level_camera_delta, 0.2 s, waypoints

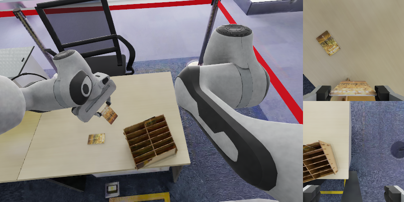R 166 468 317, 1 100 1, 100 -2 9, 78. L -231 578 389, 16 99 -5, 50 -4 87, 53. Camera 777, -3 81 59, 100 4 0

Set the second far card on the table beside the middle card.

L480530520499480495496
